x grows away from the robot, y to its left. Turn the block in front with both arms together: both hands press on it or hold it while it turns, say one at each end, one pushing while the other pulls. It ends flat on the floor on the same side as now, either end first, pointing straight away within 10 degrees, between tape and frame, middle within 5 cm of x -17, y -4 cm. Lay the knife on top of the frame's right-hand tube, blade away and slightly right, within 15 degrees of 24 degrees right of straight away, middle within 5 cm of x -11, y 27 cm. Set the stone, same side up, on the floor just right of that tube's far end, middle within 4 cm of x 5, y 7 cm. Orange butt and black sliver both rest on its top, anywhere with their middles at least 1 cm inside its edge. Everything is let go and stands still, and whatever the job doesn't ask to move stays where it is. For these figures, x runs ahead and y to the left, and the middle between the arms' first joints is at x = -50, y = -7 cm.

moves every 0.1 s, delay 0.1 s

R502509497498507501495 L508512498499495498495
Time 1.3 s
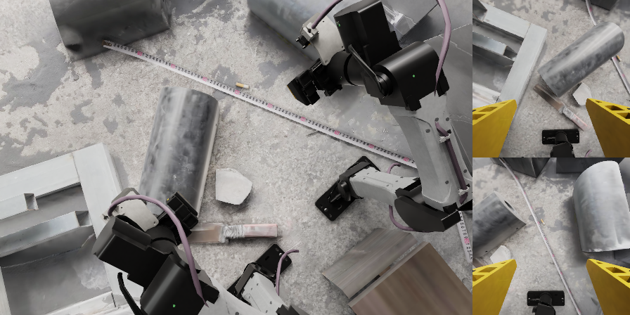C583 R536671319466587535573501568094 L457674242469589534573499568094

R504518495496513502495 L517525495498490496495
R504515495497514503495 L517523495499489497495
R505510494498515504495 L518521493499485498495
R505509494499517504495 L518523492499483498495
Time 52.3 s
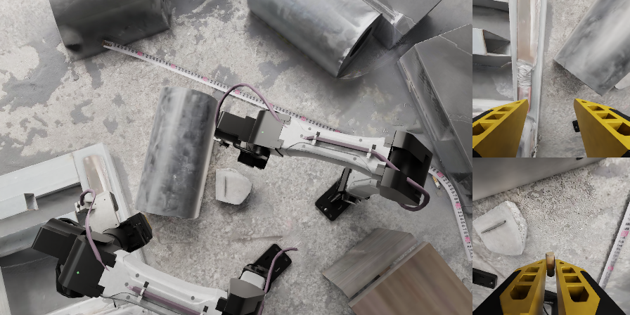C583 R509726281494600498541504591010 L437699234494599513589500545061

R487494464500508508500
R490492469500508507500
R491491475500507507500
R491490479500506507500
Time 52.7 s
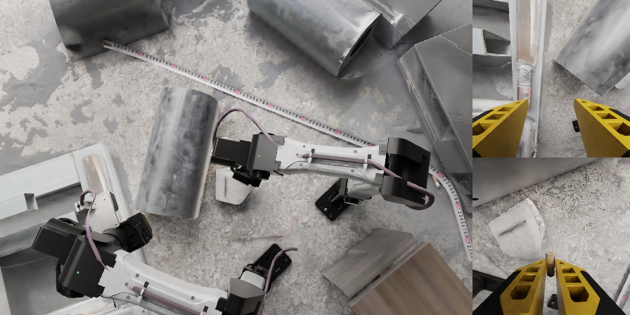C583 R506729270491600498544506589010 L437699234494599513589500545061

R492489483501505507500
R492488486501505506500
R493488488501504506500
R493489490502503506500
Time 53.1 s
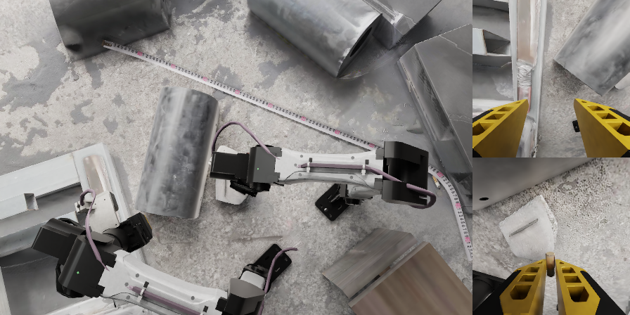C583 R504729266490599497548507588010 L437699234494599513589500545061

R494490490502503505500
R495490490502502505500
R494490492501502505500
R495490494501502504500
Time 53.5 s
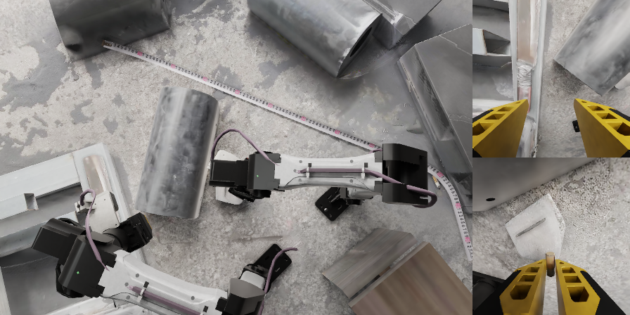C583 R503730263488599498549508587010 L437699234494599513589500545061

R496489497501501504500
R496489497502501504500
R496489497502500504500
R496489497502500504500
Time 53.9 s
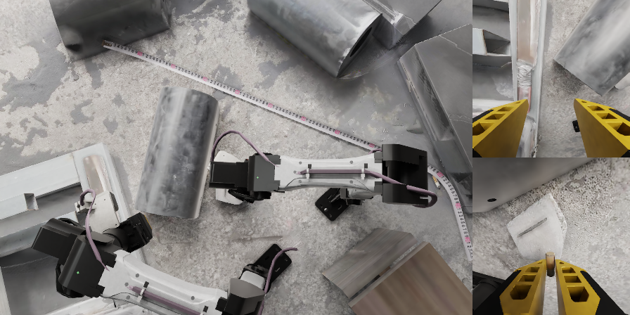C583 R503730263488599498550508586010 L437699234494599513589500545061

R496489498501500504500
R496489498501500504500
R496489498501500504500
R496489498501500504500
R496489498501500504500
R496489498501500504500
R496489499501500504500
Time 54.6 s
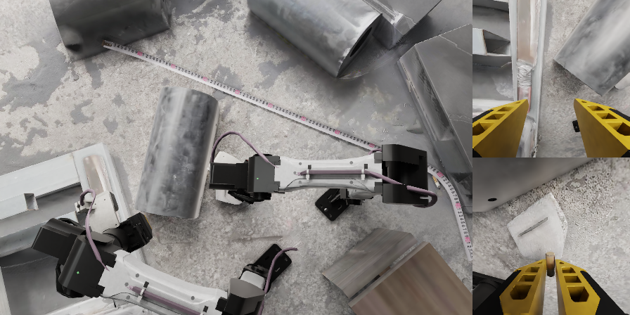C583 R503730262488599498550508586010 L437699234494599513589500545061

R497491500501500503500
R497493500
R497495500
R497495500
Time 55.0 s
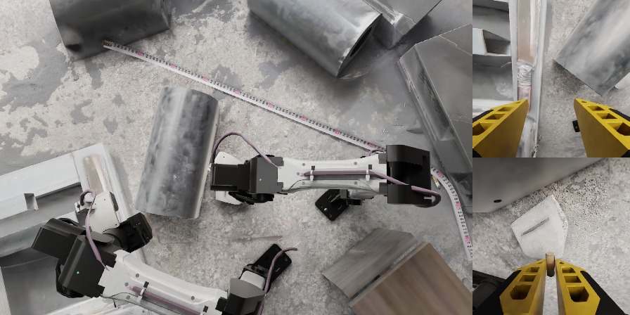C583 R503728262486599499550508586010 L437699234494599513589500545061

R497495500
R497495500
R497495500
R497495500
R498495500
R499497500
R499498500
hold
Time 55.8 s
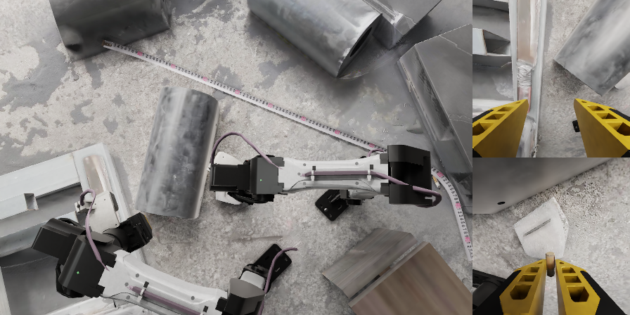C583 R502728262485599499549508587010 L437699234494599513589500545061

hold
R494506498500500508500
R489513496500499516500
R497520496500499512500
R510526498
R510526499500500497500
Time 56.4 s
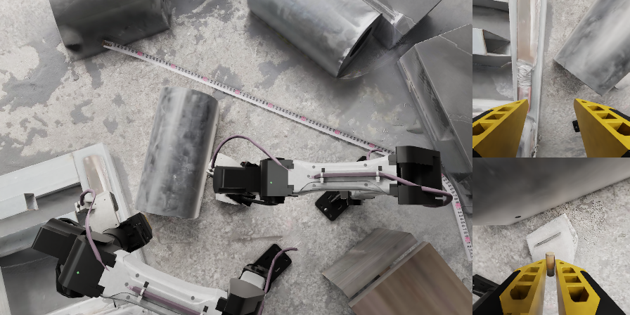C583 R498730261469595499547516587010 L437699234494599513589500545061

R508523499500500497500
R508519500500500496500
R509517500500500495500
R508516500500500495515
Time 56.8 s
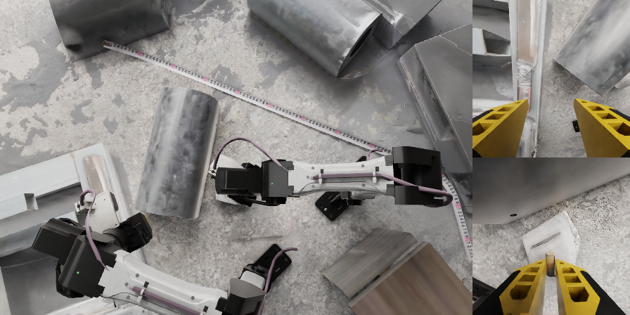C583 R498732261467595499546517587010 L437699234494599513589500545061

R508515500500500496515
R508516500500500495508
R509516500500500495500
R508515500500500495500
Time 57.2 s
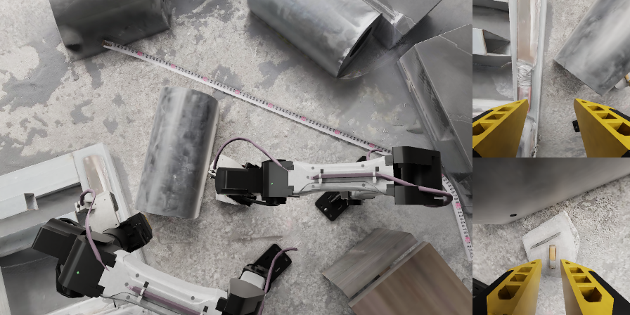C583 R498732261467595499546517587024 L437699234494599513589500545061

R508515500500500495500
R508515500500500495500
R508515500500500495500
R508500502500500497500
R507484504500499498500
R504478504
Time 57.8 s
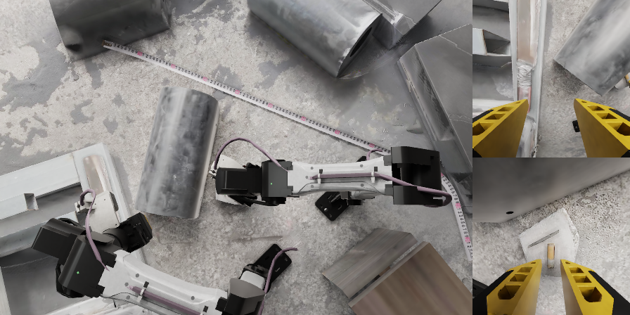C583 R501733261474596499547514587024 L437699234494599513589500545061

R492471514502496512500 L514498505500496501507
R488472523504493520500 L528496509501492501507
R493480521504493516500 L527495508501492501500
R502496518504492511495 L529492508502489503510
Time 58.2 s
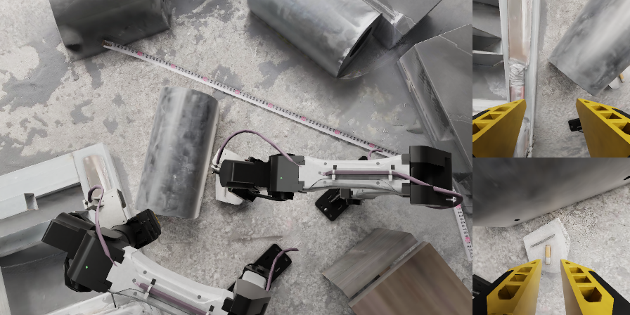C583 R498725266459591502543517589024 L444699237494599513588498547067

R501504517504491510495 L532496508501487503510
R502505520504491511500 L538498510501486502505
R502504519503489513495 L538500510501484503508
R502504518503489514495 L538504509501482503508
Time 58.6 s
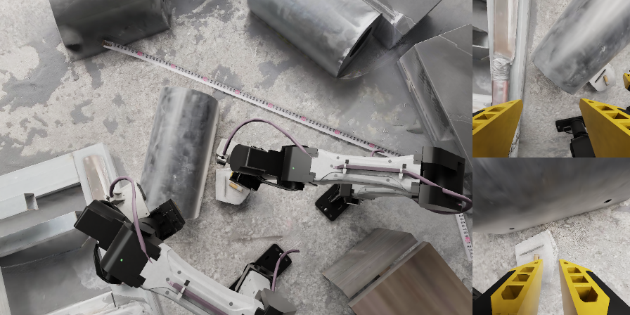C583 R497726273447585505536518591017 L456698241492599514584499555080

R502505516503488513500 L537507508500482502500
R501505515504488513500 L536511508500481502505
R501504515504487513500 L534513508501481503505
R501504514504487513500 L534515507501481503500
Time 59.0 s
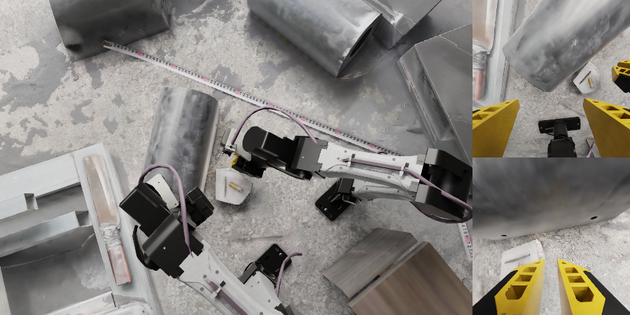C583 R496728281435576505528518594015 L470702245489598514577499563088

R501503514504487514500 L532517506501481503500
R501504513503487514500 L531520506500481502500
R502508512503487512500 L529521505500481502500
R502511510502486512495 L528523505501481503505
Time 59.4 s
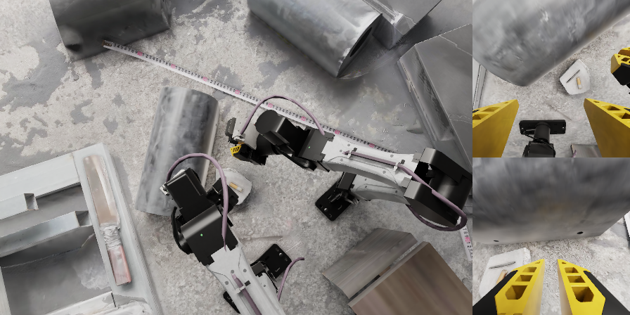C583 R495728289423563505518515597015 L482708249488598513570499572088

R502511510502486512495 L527524505501481504505
R502510509502486512500 L525525504501482504500
R502509508502486513500 L524526505501482504500
R502508508502486514500 L523528505502482504500
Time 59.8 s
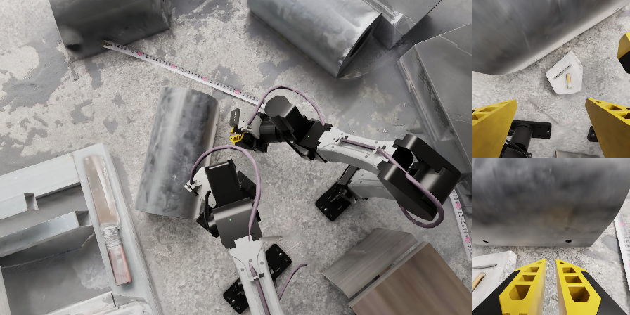C583 R494730296414551501509512599011 L493717252485598512562500579093

R503509508502487513500 L522528505501483504500
R504507500500489508500 L512520501500485503500
R504506501500489509500 L509518500500487503500
R502503505502489511500 L508518502501488504500
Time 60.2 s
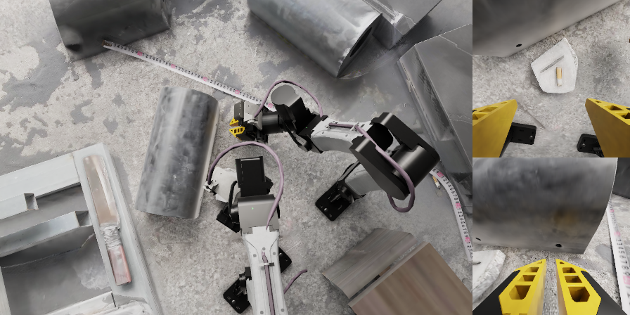C583 R493732301408540496500509600011 L501723254483598512553499585093

R503507507501490511500 L510520502500490504500
R502504505501490510500 L508518500499491503500
R501501505501491510500 L502511499499493503500
R500498507502491509500 L498506499500494503500
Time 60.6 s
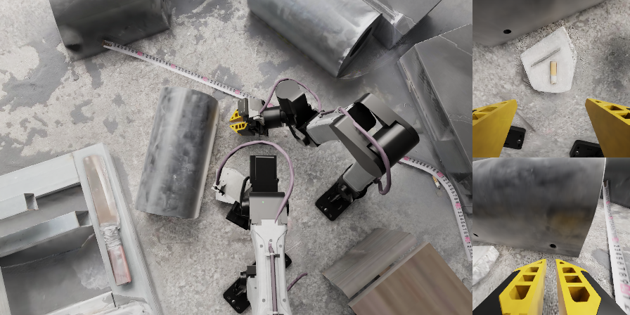C583 R494735304405531492494507600011 L505728255483598510548499588093

R500498508502492509500 L496504499500496504500
R500497508502493509500 L496504498500497504500
R501498507502493508500 L496504498499498504500
R501499507501494507500 L496504498499498503500
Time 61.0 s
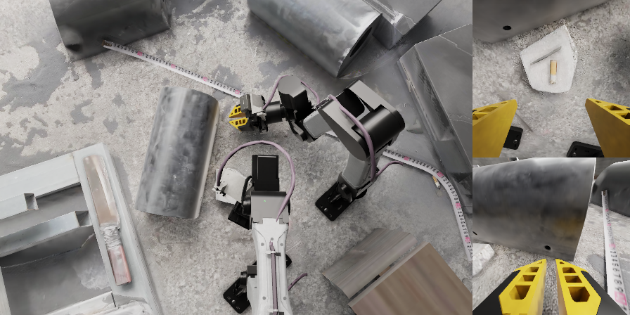C583 R493735307404524488489504599011 L505728255482598510546499589093

R501498507501494507500 L496503499499499503500
R502498504500495505500 L496503499499499503500
R502498502499496503500 L496503499499499503500
R502497501500497503500 L496503499500499503500
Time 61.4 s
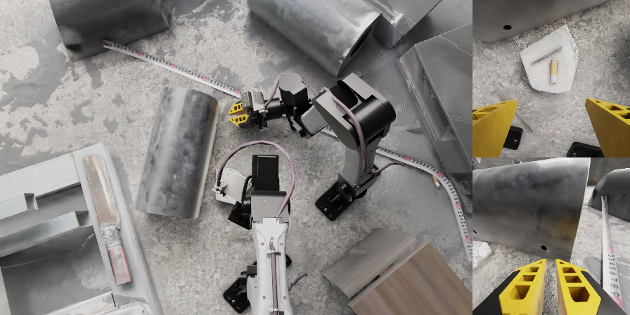C583 R493735308403521486486502599011 L505729255482598510546499589093

R502497502500497502500 L496502499500499503500
R502498502499498502500 L496502499500499503500
R502498502 L496502499500499503500
R502498502 L496502498500499503500
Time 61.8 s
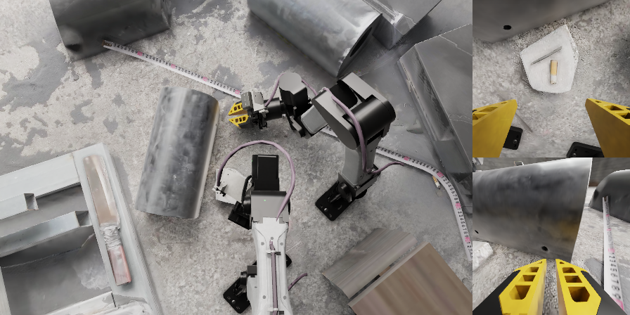C583 R493735308403520486486502599011 L505729255482598510546499589093

R503499502 L496502498500499503500
R503499502 L496502499500499503500
R503499502 L497502499
R502499502 L497502499
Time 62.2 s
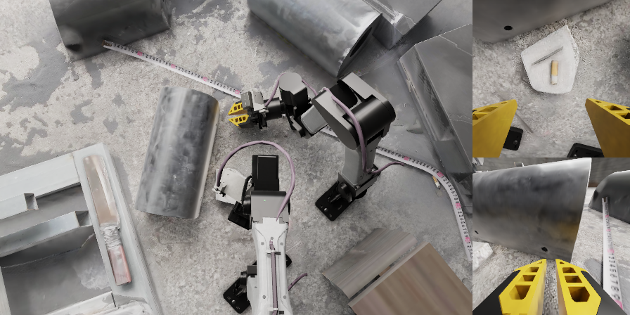C583 R493735308403520486486502599011 L505729255481598510546500589093

R503499502 L497502499
R502499501 L498501499
R501498501 L498501499
R501499502 L498501499
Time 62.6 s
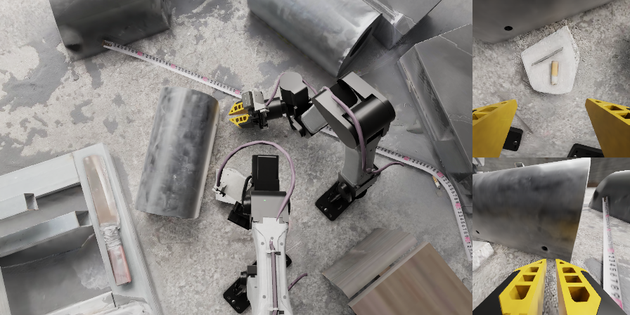C583 R493735308403519485485502599011 L505729255481598510546500589093

R501499502 L497501499
R501499502 L497501499
R501499502 L498501499
R501499502 L498501499
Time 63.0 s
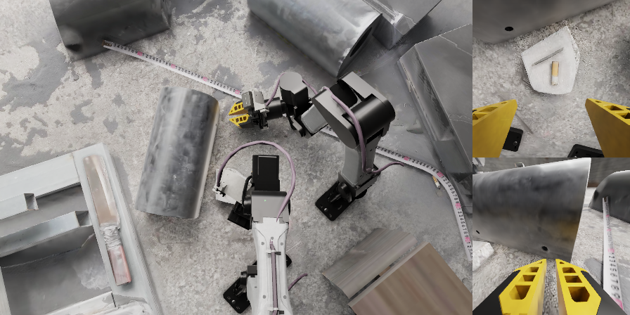C583 R493735308403519485485502599011 L505729255480598510545500589093

L498501499
L498501499
L498501499
L498501499
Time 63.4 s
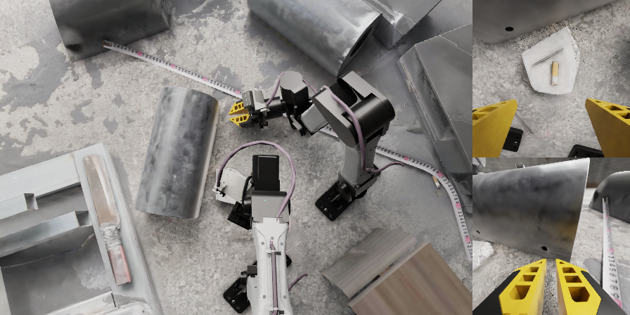C583 R493735309403519484485502599011 L504729255480598510545500589093

hold
hold
hold
hold
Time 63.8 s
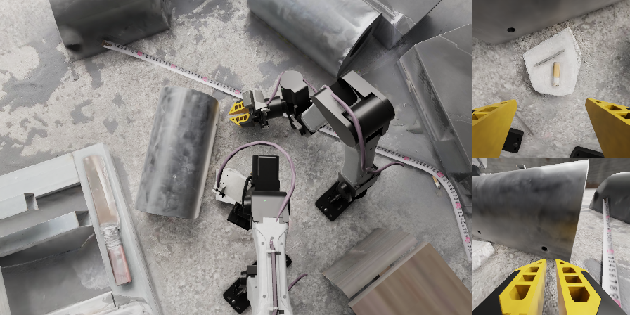C583 R493735309403518484484502599011 L504729255479597509545501589093

hold
L500508501
L499516502
L499522501
L498525500497500500500
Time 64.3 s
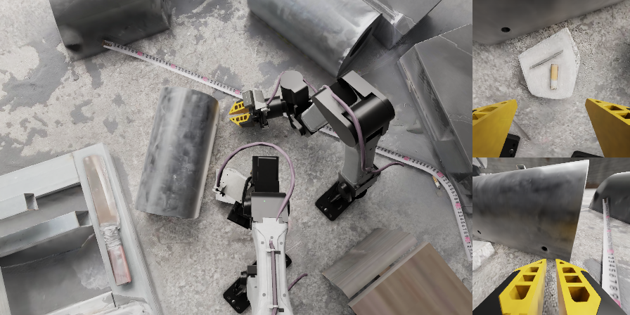C583 R493735309403518484484502599011 L504733256479597512545498589093

L497525499496500500500
L497522499497500500500
L497517499
L496513499
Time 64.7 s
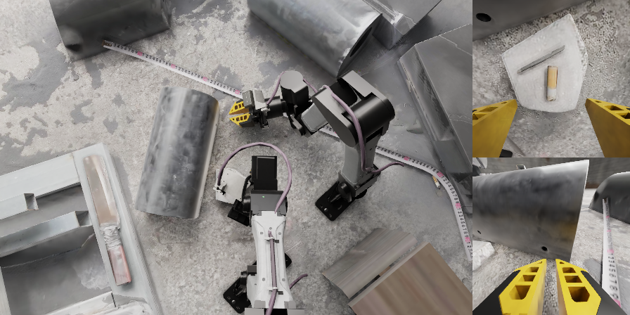C583 R493735309403518484484502599011 L504740257479597512545499589093

L494511500
L492510500
L493508499497501500500
L493507499497501500500
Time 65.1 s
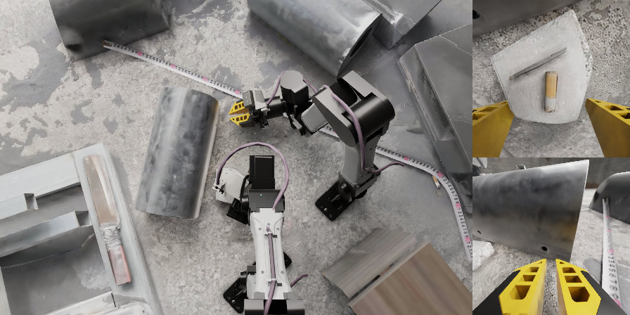C583 R493735309403518484484502599011 L503742258479597512544499590093

L492507500497501499500
L491507500
L494506500497502499500
L497504499
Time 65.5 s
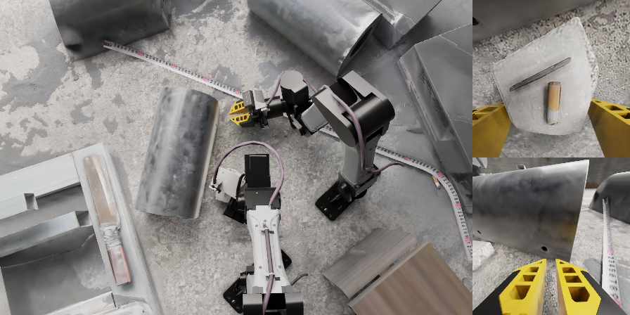C583 R493735309403518484484502599011 L501744258478597511544500590093

L499503499
L499503499
L499503499
L499503499
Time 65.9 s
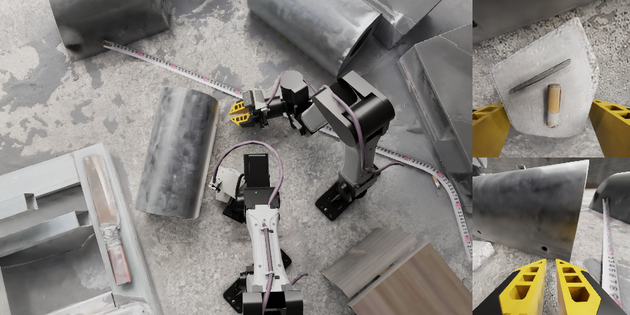C583 R493735309403518484484502599011 L501744258478597511545500589093

L499503499
L499503499
L500502499
hold
hold
